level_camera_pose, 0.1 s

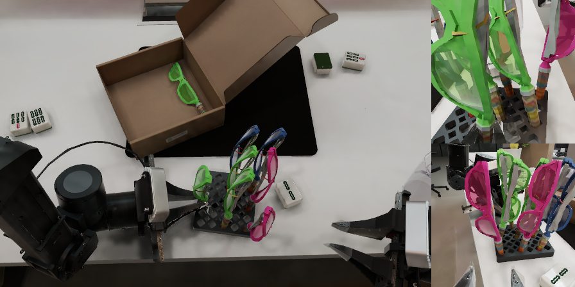R 171 498 148, -95 10 31, 31 -2 95, 28. L -27 563 227, 97 13 19, 16 18 -97, 10. Camera 603, 0 86 51, 100 0 0
R543625287405510531531498595028 L493641307597513519516518403010

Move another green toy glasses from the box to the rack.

L493642308597519518517504402000
